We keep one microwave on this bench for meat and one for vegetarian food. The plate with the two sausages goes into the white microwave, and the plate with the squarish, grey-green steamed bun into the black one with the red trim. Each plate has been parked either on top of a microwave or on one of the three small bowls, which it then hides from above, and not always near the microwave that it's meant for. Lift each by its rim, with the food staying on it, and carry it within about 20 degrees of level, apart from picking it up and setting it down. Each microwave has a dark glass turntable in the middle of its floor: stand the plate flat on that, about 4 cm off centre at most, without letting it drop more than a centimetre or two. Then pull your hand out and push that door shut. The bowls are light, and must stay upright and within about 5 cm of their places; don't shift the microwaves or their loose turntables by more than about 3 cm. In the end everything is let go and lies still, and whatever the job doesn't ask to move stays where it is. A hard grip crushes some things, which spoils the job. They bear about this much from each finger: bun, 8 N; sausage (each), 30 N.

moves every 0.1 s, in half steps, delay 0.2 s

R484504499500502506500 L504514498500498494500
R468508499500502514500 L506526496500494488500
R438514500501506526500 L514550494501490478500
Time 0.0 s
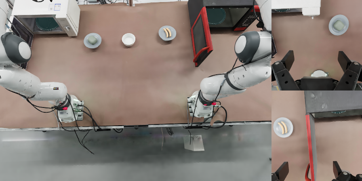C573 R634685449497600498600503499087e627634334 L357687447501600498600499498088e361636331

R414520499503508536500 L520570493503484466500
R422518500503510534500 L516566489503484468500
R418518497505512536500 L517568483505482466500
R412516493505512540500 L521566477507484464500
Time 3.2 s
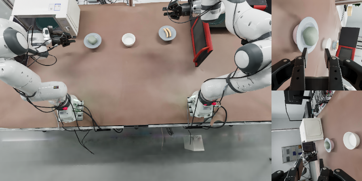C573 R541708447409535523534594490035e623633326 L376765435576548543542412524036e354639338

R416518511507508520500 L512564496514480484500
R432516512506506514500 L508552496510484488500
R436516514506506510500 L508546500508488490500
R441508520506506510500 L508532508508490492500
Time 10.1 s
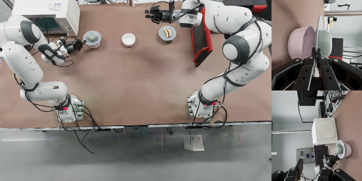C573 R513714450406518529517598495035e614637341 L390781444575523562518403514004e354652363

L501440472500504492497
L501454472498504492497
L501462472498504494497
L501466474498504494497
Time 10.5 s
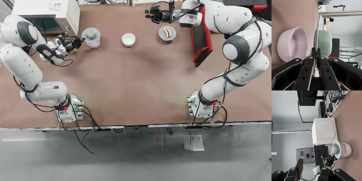C573 R513714450406518529517598495035e614637341 L390774444575521563517402512004e354649359

L499464474498504494497
L499466478500504494497
L498470486
L502480492
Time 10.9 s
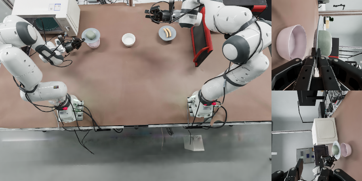C573 R513714450406518529517598495035e614637341 L390773442576520562516402512004e354648357

L506492498
L508500502
L506506504
L502508504
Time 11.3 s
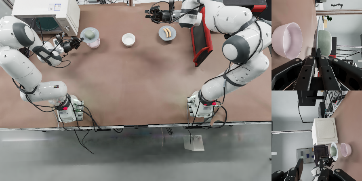C573 R513714450406518529517598495035e614637341 L390769441576519562514402512004e353646354

L498508506
L498508506
L498508506
L498508506
L498508506
L498508506
L516498507498502500497
L534486509498504500497
L572462514500508500497
L602438517500510502497
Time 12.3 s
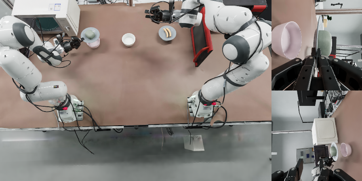C573 R513714450406518529517598495035e614637341 L391769441577518561514402512004e354646354

L623418520500510502497
L633400520500508502497
L635392518502506502497
L632392516502504502497
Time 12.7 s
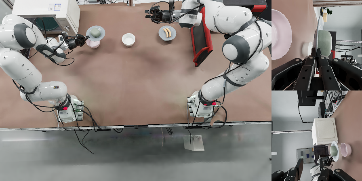C573 R513714450406518529517598495035e614637341 L405764443581519555515402511004e357644351

L626394516502504500497
L624398516500504500497
L623400518500504498497
L625402520500504498497
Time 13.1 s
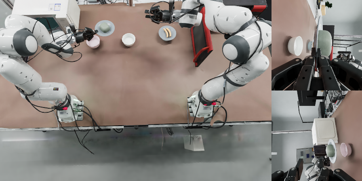C573 R513714450406518529517598495035e614637341 L425750445585520550517402510004e364640343

L627402520500504498497
L629402520500506498497
L629402520500506498497
L629402520502506496497
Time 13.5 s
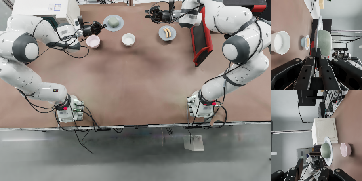C573 R513714450406518529517598495035e614637341 L444737448587520544518402509004e368638338

L625406520500504496497
L619414518500504498497
L596434517
L574454514498502498497
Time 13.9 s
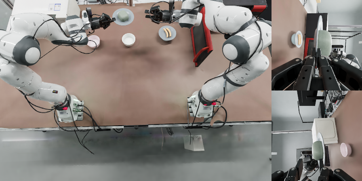C573 R513714450406518529517598495035e614637341 L465722450590519539518402507004e371638337

L546480513
L526498511
L516508511
L512508506
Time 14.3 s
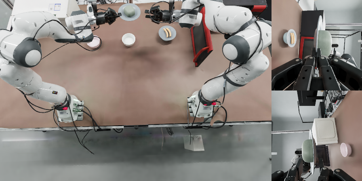C573 R513714450406518529517598495035e614637341 L473715451590519538518402507004e373638336

L512504506
L512502506
L512500504
L510502502
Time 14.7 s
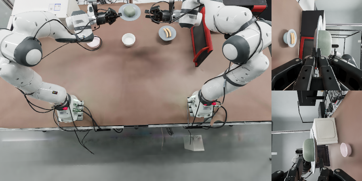C573 R513714450406518529517598495035e614637341 L473716451590519538517402507004e373639337

L506502502
hold
L496500502
L496498502
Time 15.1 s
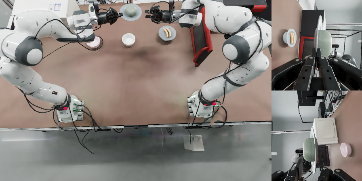C573 R513714450406518529517598495035e614637341 L475717452590519538518402508004e374639338

hold
hold
hold
hold
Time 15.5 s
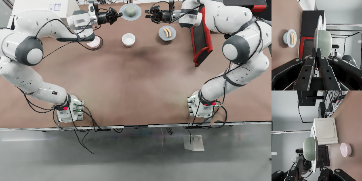C573 R513714450406518529517598495035e614637341 L474717452590519538518402508004e374639339

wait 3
R498502502
R494504502
R486508506500500502500
R478512509500500504500
R466518515502502506500
R455522521502502508500
R457520523504502506500
R457516527504502504500
R459512529506504502500
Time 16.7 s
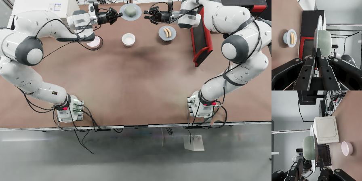C573 R510716449405515528514599494035e613638343 L474717452590519538518402508004e374639339

R461506529506504502500
R467506525506504502500
R469508525506504500500
R469510525506504500500
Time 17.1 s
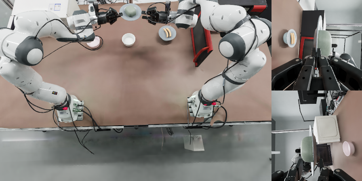C573 R507717450405514527513599494035e611639346 L474717452590519538518402508004e374639339

R471510523506506500500
R473510523504506500500
R475510521504506500500
R479510521504506498494
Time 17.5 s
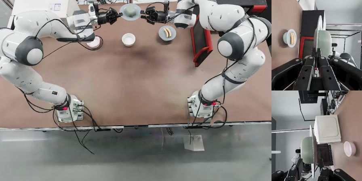C573 R505717451405514527512599494035e610639347 L474717452590519538517402508004e374639339

R481508521504506498494
R483508521504506498495
R483508519504506498500
R483510519504506498500
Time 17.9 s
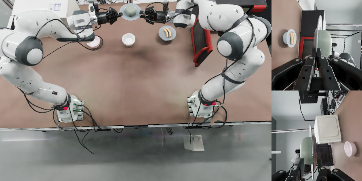C573 R504717451405513527512599494030e610640347 L474716452590519538517402508004e374639338

R486510516
R488508512
R496504508
R500500504
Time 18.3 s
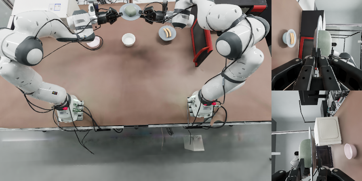C573 R502718453405514529513599495029e609640348 L474716452590519538517402508004e374639338

R504498502
R504496498500500500490
R504496498500500500490
R504496498500500500483
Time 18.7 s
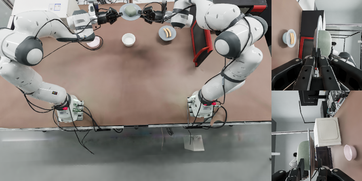C573 R502718454406514530513599496029e608641350 L474716452590519538517402508004e374639338

R504496498500500500492
R504496498500500500481
R504494498500500500488
R504494498500500500489
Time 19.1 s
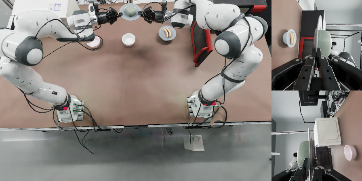C573 R502718454406514530513599496011e608641350 L474716452590519538517402508004e374639338

R504494496500500500495
R504494496500500500495
R504494496500500500495
R504494496
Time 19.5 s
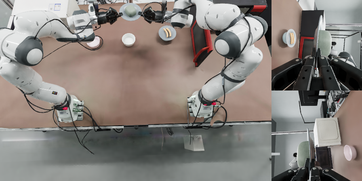C573 R502718454406514530513599496005e608641350 L474716452590519538517402508004e374639338

R504496496
R504496496 L498504500
R504498496 L498504500
R504498496 L498506500
R504498496 L498506500
R504498496 L498506500
R502500498 L498506500
R502500498 L496506500
L496506502
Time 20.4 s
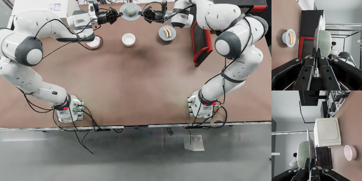C573 R502718454406514530513599496005e608641349 L475716452591519538517402508004e374639338

L496504502
L496504502
L496504502
L496504502500500500533
L496504502500500500533
L496504504500500500533
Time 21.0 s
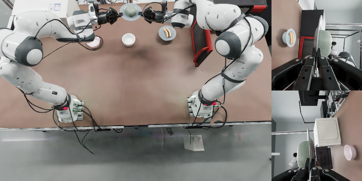C573 R502718454406514530513599496005e609640349 L475716451591519538517402508004e374639338

L502496502502500500520
R494504496 L510490500504502500508
R494506496 L512488500
R494506496 L512488500
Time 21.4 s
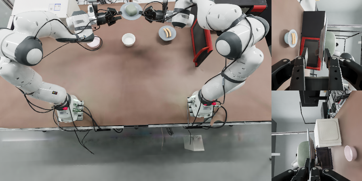C573 R503717454406514531513599496005e609640349 L473718452590520539518402509037e373639338

R492504496 L512490500
R492504498 L512492498
R492502498 L508496498
R494502500 L504500500
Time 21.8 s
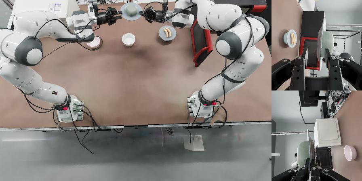C573 R503717454406514531513599496005e609640349 L473717452590519539517402508036e373639338

R496502502
R498502502 L490502498
R498502504 L480500493
R516502499 L468496489
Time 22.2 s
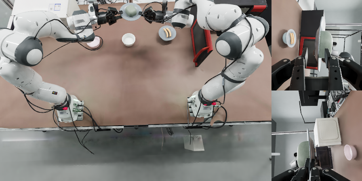C573 R502717453406514530513599496005e609640348 L474716452590519538517402507036e374639338

R536500493 L457494483
R564498488500504500495 L459494481
R591492483500506498495 L463498479
R609484477502508498495 L471500479
R615474472502508498495 L485508482
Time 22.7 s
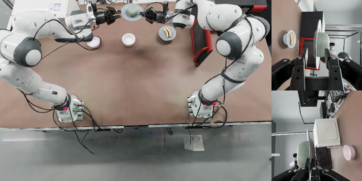C573 R506719454406514531513599495005e610640348 L471715452590518539517402506036e373638336

R615470468502510498495 L494516486
R613472466500510498495 L502522490
R583476469500506498495 L502520492
R581478469500506498495 L514528494
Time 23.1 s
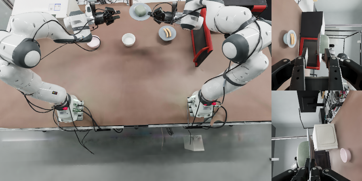C573 R521718453408516536514599494005e615637341 L470715451590518539517402506036e372638335

R585478473500508498495 L524538497496502502500
R597478473500510498495 L534546499
R579480478500508498495 L528542505
R583478477500510498495 L536548513496500502500
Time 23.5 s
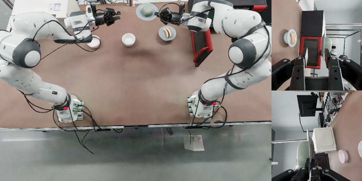C573 R532716451410517540515599493005e619635333 L471716449590519538518402506036e373638335

R587476477500510496495 L541550519
R599478475500512496495 L551556524498498504500
R581480481500510496495 L543548523
R585480479500512496495 L545552525
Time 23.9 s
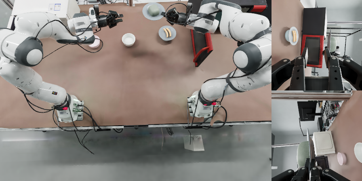C573 R543714449412518545516598491005e622634326 L475721448591520537519402507036e374639338

R587480479500512496495 L547552526496498504500
R599480479500514496495 L551558526496498504500
R579482480500512496495 L541548523496498504500
R583482481500512496495 L543550523496496504500
